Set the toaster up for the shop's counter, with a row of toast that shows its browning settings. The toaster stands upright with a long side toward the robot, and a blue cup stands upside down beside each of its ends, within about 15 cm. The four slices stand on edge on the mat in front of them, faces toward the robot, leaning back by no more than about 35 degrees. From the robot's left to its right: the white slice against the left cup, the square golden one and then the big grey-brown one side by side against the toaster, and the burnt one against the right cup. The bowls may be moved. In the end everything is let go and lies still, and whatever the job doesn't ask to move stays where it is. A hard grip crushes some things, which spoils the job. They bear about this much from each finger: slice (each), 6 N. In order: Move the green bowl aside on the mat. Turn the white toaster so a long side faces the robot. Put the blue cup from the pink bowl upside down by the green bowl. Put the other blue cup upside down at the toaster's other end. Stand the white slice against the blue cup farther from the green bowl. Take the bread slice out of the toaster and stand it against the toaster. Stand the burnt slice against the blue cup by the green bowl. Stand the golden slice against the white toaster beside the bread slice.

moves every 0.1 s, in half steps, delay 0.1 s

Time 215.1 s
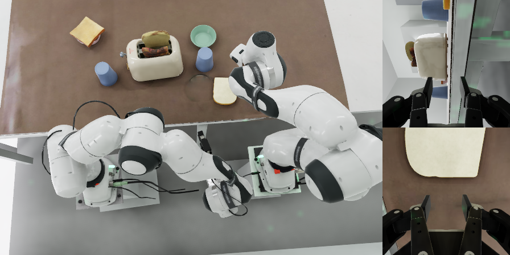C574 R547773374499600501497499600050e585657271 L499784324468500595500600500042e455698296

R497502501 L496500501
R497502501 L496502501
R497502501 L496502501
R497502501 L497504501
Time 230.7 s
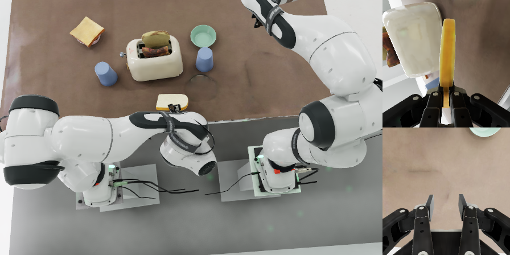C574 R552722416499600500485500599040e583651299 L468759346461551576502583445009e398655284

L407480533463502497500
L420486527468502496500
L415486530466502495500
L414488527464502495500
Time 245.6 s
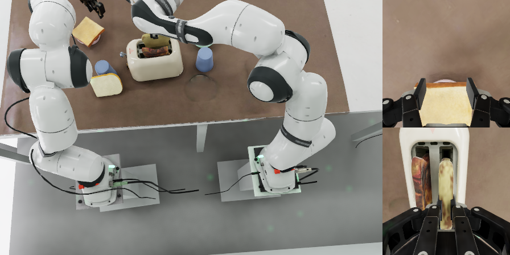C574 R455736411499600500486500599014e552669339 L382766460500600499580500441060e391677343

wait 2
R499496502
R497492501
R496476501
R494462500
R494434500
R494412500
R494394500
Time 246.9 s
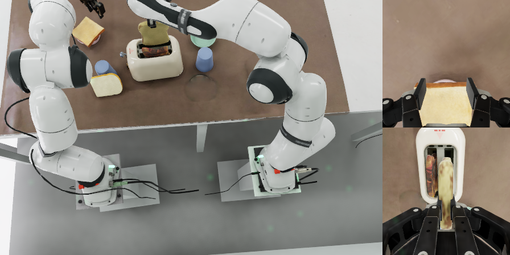C574 R456715409498600500486499599014e551669339 L382766460500600499580500441060e391677343

R484496516
R486510519
R488512517
R491508514
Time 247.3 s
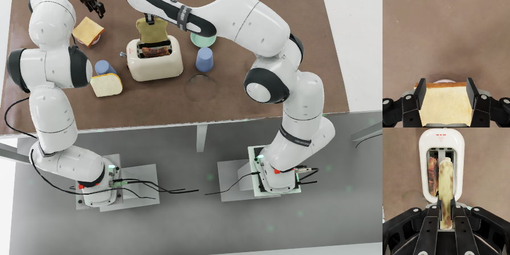C574 R455712409497600499486500599014e549671340 L382766460500600499580500441060e391677343

R492504512
R491500514
R491492514
R494486513
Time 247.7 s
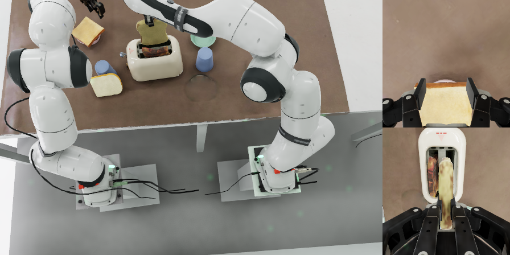C574 R454715409500600499485501599014e547673341 L382766460500600499580500441060e391677343

R499482508
R503486505
R504492501
hold
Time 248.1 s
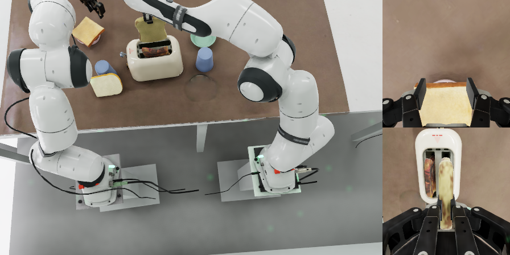C574 R453713411499600500485500599014e546674342 L382766460500600499580500441060e391677343

R503502497
R503502497
R503502497
R503502497
R503502497
R503502497
R503502497
hold
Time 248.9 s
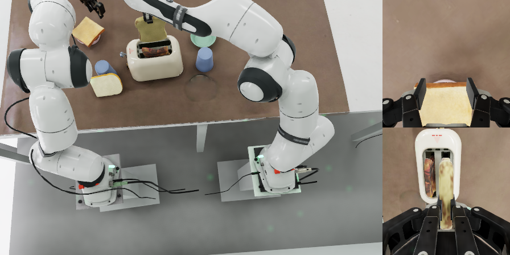C574 R453713411499600500486500599014e546674342 L382766460500600499580500441060e391677343

hold
hold
R503496499
R503496499
hold
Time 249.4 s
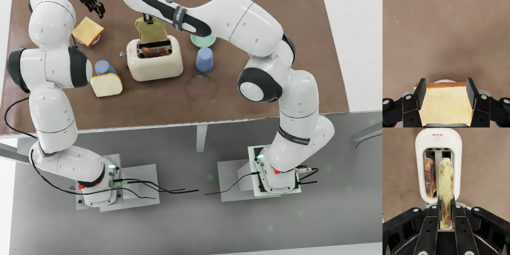C574 R454713411499600500486500599014e546674342 L382766460500600499580500441060e391677343

hold
hold
hold
hold
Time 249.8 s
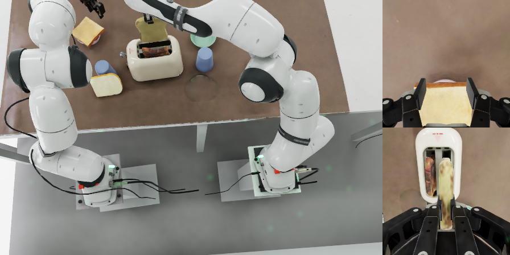C574 R454712411499600500486500599014e546674341 L382766460500600499580500441060e391677343

hold
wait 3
R501472490
R506444481
R518434457
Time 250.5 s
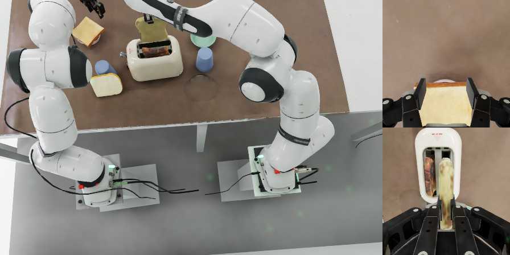C574 R454712410499600500486500599014e547673341 L382766460500600499580499441060e391677343

R528432438
R534442425
R543476413
R551506407
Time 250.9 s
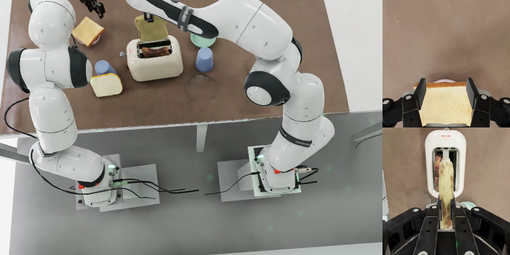C574 R456702404498600502485498599014e550669336 L382766460500600499580499441060e391677343

R555530408
R555552415
R553566420
R551572426
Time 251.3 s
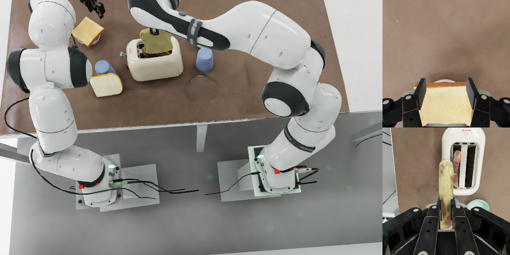C574 R461705391499600500485499599014e559660326 L382766460500600499580499441060e391677343

R539554445
R534556454
R528560459
R524572459
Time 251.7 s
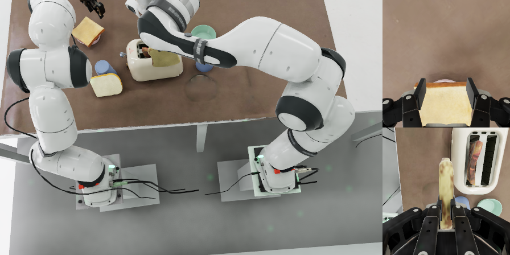C574 R467715383501600501485499599014e566655316 L382766460500600499580499441060e391677343

R519554468
R515556471
R512558475
R510570474
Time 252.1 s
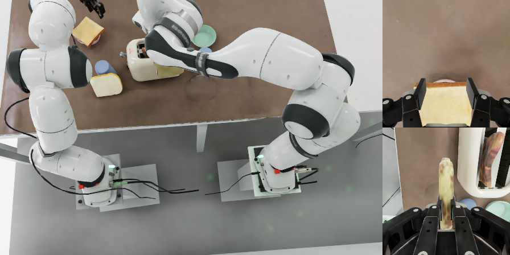C574 R470726378501600501486499599014e568654312 L382766460500600499580499441060e391677343

R507552479
R504556480
R499558483
R497562484
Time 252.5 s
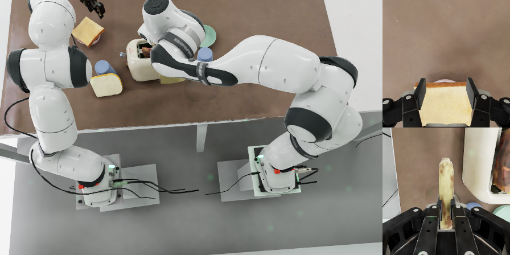C574 R471738376501600501486499599014e569653310 L382766460500600499580499441060e391677343

R496550486
R494542492
R489532496
R485526500
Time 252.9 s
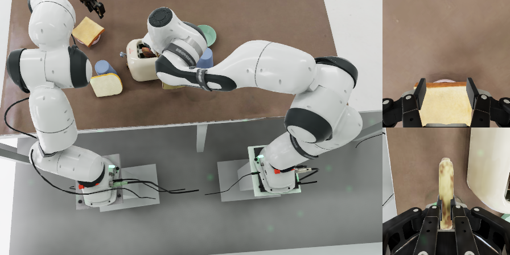C574 R473748375501600501485499599014e569653310 L382766460500600499580499441060e391677343

R483522501
R482520503
R480512504
R479512506
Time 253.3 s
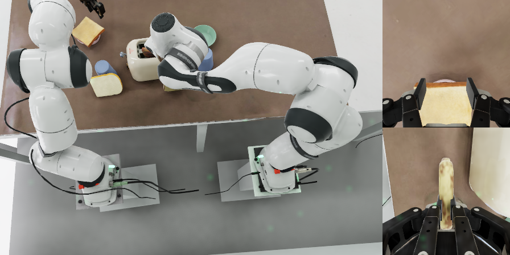C574 R474752374501600501486499599014e569653310 L382766460500600499580499441060e391677343

R477512507
R476514509
R475512511
R475510511
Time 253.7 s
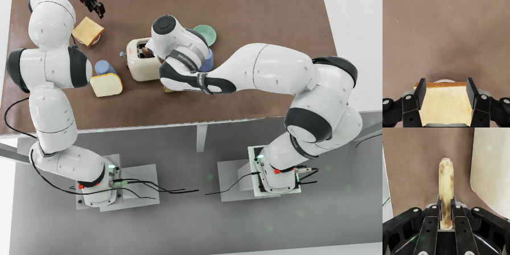C574 R474754374500600501486499599014e569653310 L382766460500600499580499441060e391677343

R475508511
R476506509
R478502510
R478500510
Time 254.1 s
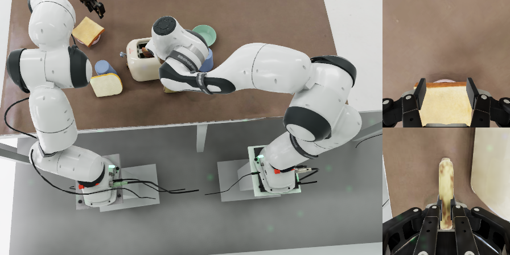C574 R474756374500600501486499599014e569653310 L382766460500600499580499441060e391677343

R478498510
R478498510
R478498510
R480498508
R485498508
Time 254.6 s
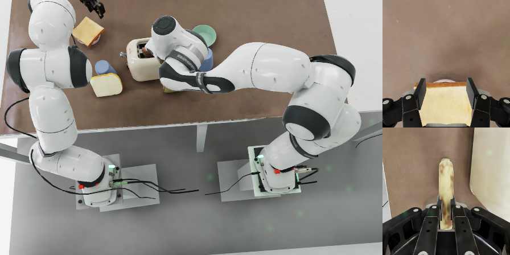C574 R472756375499600501486499599014e568654311 L382766460500600499580499441060e391677343

R491498503
hold
R503498499
R506498496
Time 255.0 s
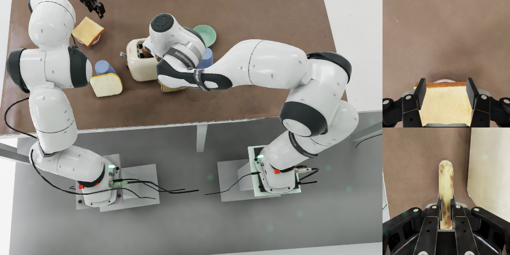C574 R470756376498600500486500599014e567654313 L382766460500600499580499441060e391677343

R508498496
R508498496
R507498498
R506496500
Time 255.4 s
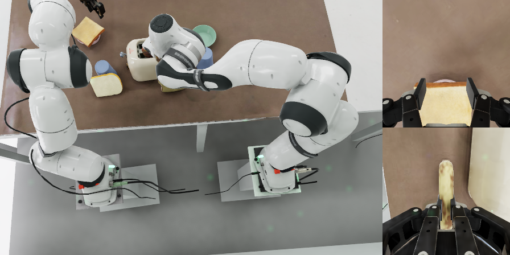C574 R470756375499600500486500599014e567654313 L382766460500600499580499441060e391677343

R506496500
R506496502
R504496499
R504496499
R503496499
R503496499
R503496499502500501515
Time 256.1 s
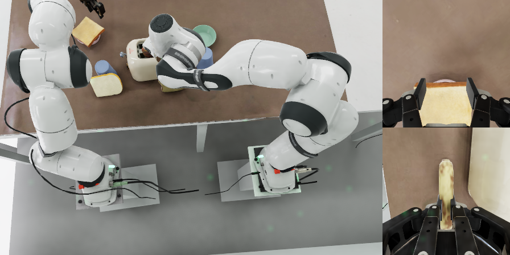C574 R470756375499600500486500599014e567654313 L382766460500600499580499441060e391677343

R503498499502500501515
R503498499502500501513
R504502499
R504504499
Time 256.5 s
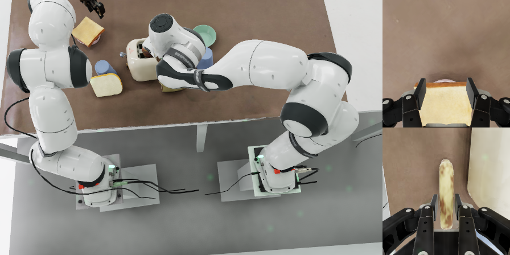C574 R470755375499600500486500599028e567654313 L382766460500600499580499441060e391677343

R504506499
R503504499
hold
hold
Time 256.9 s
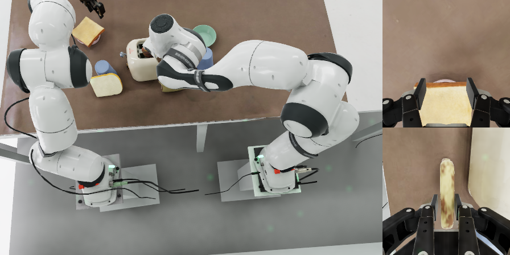C574 R471756375499600500486500599028e568654313 L382766460500600499580499441060e391677343

hold
R498500506
R496500511
R495498523
R492496533
R488494538
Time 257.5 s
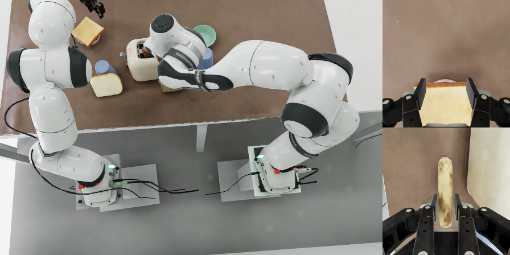C574 R472756376499600501486499599028e568654313 L382766460500600499580499441060e391677343

R484490543
R481492540
R480496536
R481502526494496500500
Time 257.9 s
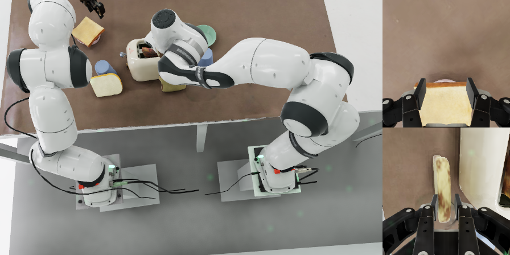C574 R472753381498600503487496599028e568654313 L382766460500600499580499441060e391677343

R481508519492496498500
R482498515492496498500
R483486513492496498500
R483456513492496499512
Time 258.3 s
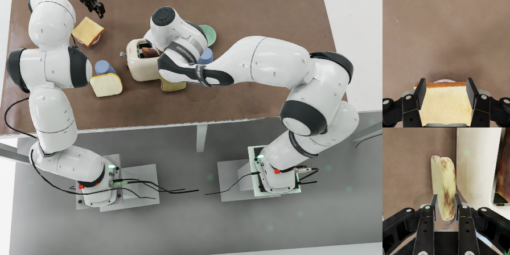C574 R472752382499600503488496599028e568654314 L382766460500600499580499441060e391677343

R483430513494496500512
R471410526494494500511
R459396537494494500500
R446416552494494500500
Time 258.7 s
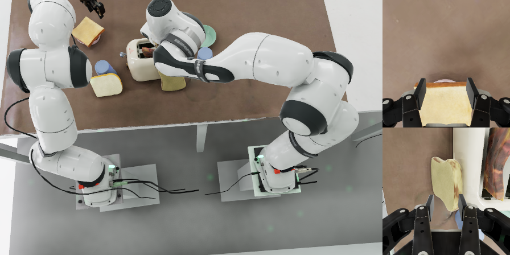C574 R470742383499600503488496599040e567654314 L382766460500600499580499441060e391677343

R436444562494494500500
R429478564492494499500
R434504556490494499500
R437518547488494498500
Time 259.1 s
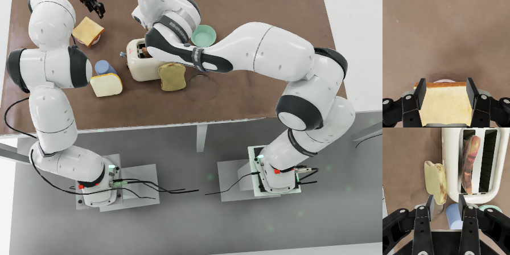C574 R465730390498600505487495599040e565656318 L382766460500600499580499441060e391677343

R444524539490496499500
R450522532490496499500
R457518528492498499500
R463516524492498499500
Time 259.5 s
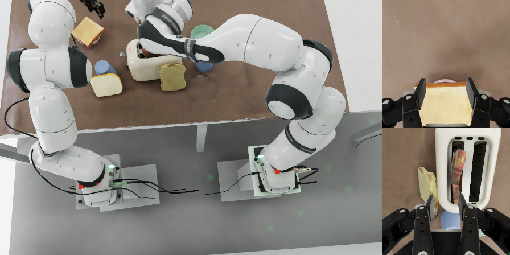C574 R460732395499600503485496599040e560659325 L382766460500600499580499441060e391677343

R465514523494498500500
R467514523494498498500
R468516521494498498500
R471516520494500498500
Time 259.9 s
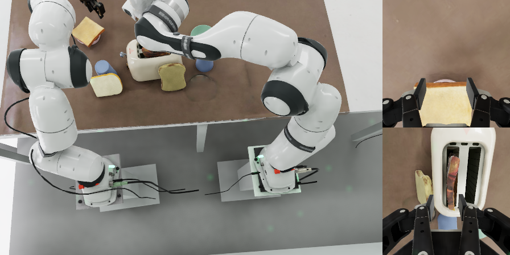C574 R457733397498600503484496599040e558661328 L382766460500600499580499441060e391677343

R474516517492500499500
R479516514492500499500
R482514511494500500500
R484512510494500500500
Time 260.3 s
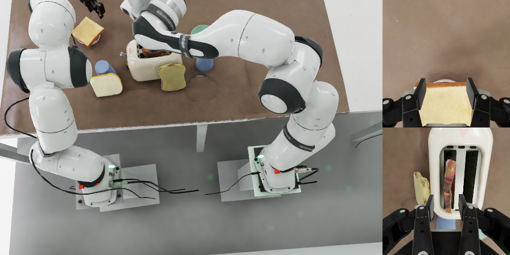C574 R456733398499600503484497599040e557662330 L382766460500600499580499441060e391677343

R484512510494500500500
R484512510494500500500
R485512508
R485508508
R488502505
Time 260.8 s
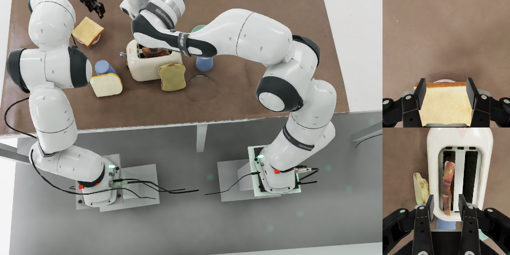C574 R455735399499600501485499599040e556663331 L382766460500600499580499441060e391677343

R494498500
R499494497
R502494494
R504496495
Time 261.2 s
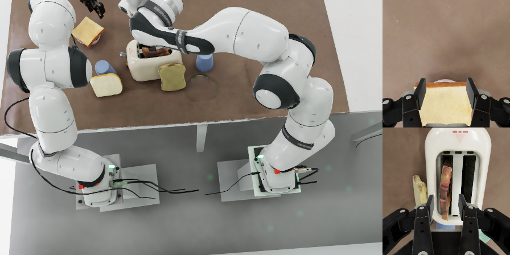C574 R453735400498600500485500599040e554665333 L382766460500600499580499441060e391677343

R505498497
R509498499
R508498501
R508498501
R508498501
R508498501
R508508501
R509518499
R507540498
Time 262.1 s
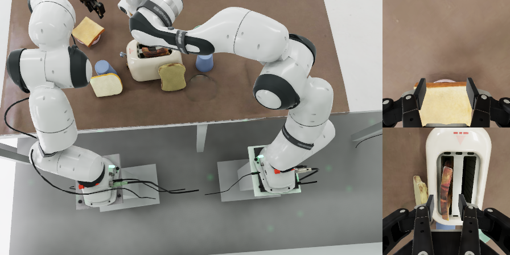C574 R453735399498600500484500599040e554665333 L382766460500600499580499441060e391677343

R505556497
R502560501
R502556501
R501540503
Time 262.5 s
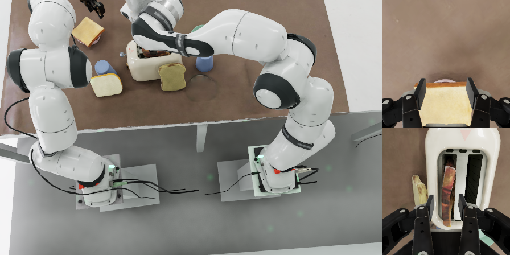C574 R454742399499600499484501599040e555665334 L382766460500600499580499441060e391677343

R499528504
R498516506
R496510505
R496506505503500503474
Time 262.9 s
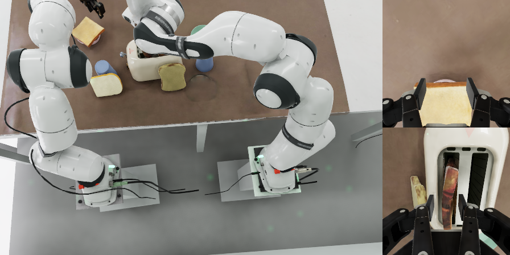C574 R454745398500600499484501599040e555665334 L382766460500600499580499441060e391677343

R496506505503500503474
R499506504502500501476
R501504503500502500493
hold
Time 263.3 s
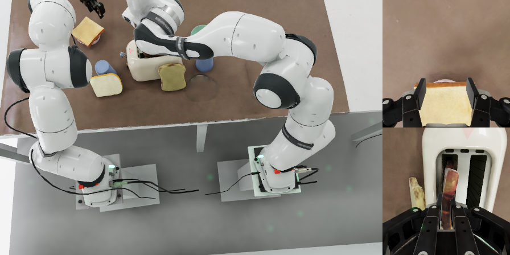C574 R454746399499600500484500599014e555665334 L382766460500600499580499441060e391677343

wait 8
R499496497
R497492497
R495476496
R493462496
R493432496
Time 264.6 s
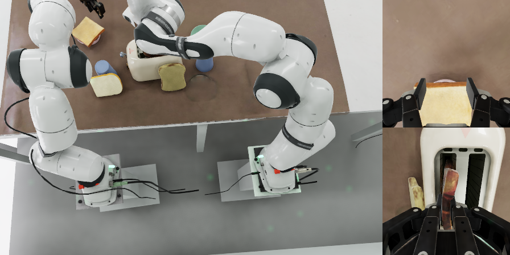C574 R454746399499600500484499599014e555665334 L382766460500600499580499441060e391677343

R490406497
R489384496
R487374496
R485392495
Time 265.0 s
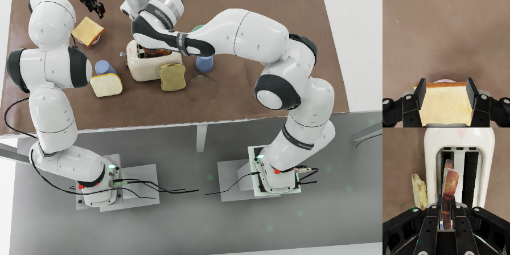C574 R455735399500600501485499599014e555664333 L382766460500600499580499441060e391677343

R485412495
R485446495
R487470496
R486486498
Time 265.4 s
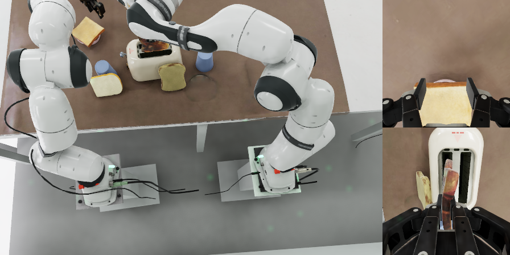C574 R454724399499600502485498599014e555664332 L382766460500600499580499441060e391677343

R486490498
R486490498
R486490498
R485492500
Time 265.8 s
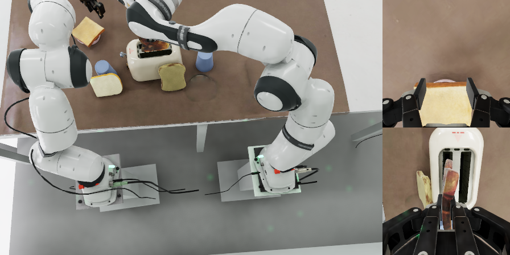C574 R455723399500600501485499599014e554664332 L382766460500600499580499441060e391677343

R485494500
R487498502
R491500501
R496500501
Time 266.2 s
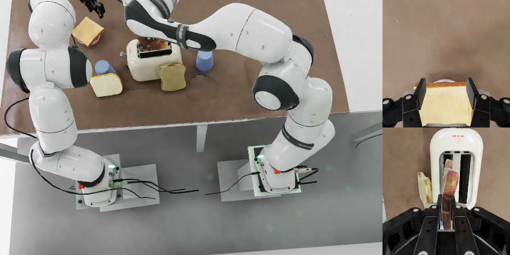C574 R453722399499600501485499599014e553665333 L382766460500600499580499441060e391677343

hold
R501498496
R503498497
R503498497
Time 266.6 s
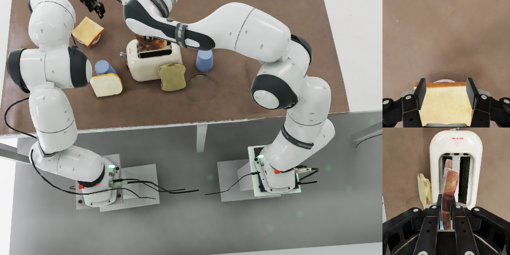C574 R452723399499600500485500599014e553666334 L382766460500600499580499441060e391677343

R504498499
R504500499
R504500499
R504500499
R504500499
R527478496
R549458492498500499500
R575448488496500499500
R592448481
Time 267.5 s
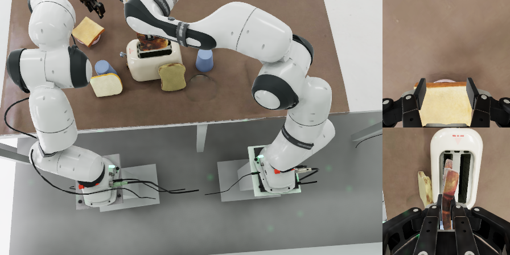C574 R455720399499600499484501599014e554665333 L382766460500600499580499441060e391677343

R602456476496500501500
R610476472496500499500
R614492471494502498500
R616502472
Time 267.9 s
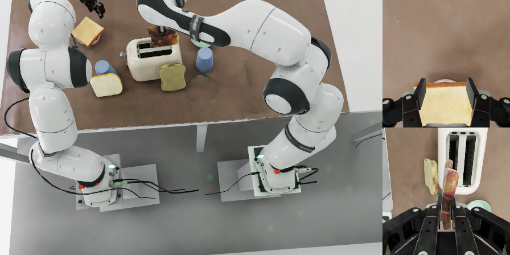C574 R467713398499600496483503598014e561660327 L382766460500600499580500441060e391677343

R589508478
R586516479498502499500
R586526479
R594532482497502501500
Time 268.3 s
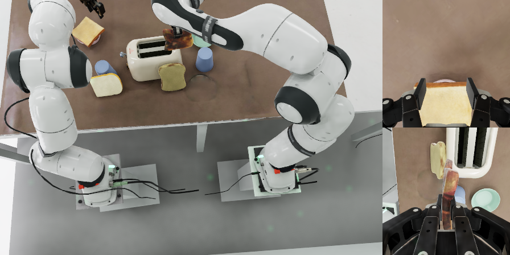C574 R480713395501600493483507598014e568655320 L382766460500600499580500441060e391677343

R574526486
R574536486
R570546485499502504500
R579558483
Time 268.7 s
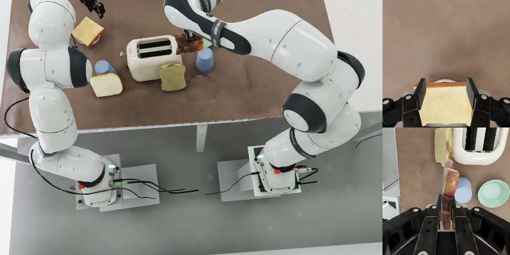C574 R490718394502600491483509598014e572653314 L382766460500600499580500441060e391677343

R578570485497504503500
R574578486499504504500
R566584485499504504500
R546560487
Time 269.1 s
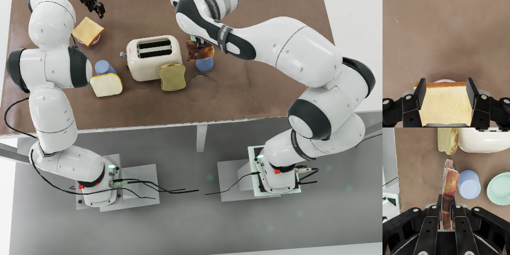C574 R500728393503599488483512598014e575652309 L382766460500600499580500441060e391677343

R538564487501504504500
R533568489500502506500
R535580490498502506500
R530562493
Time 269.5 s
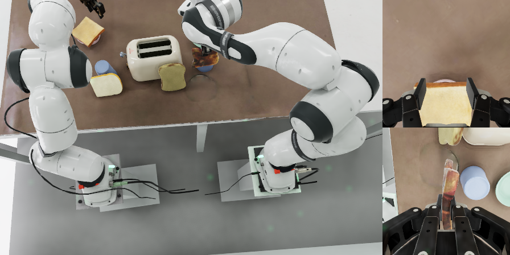C574 R505739391503599486483514598014e576652307 L382766460500600499580500441060e391677343

R525566495
R516568497499504504500
R513574498
R509568499
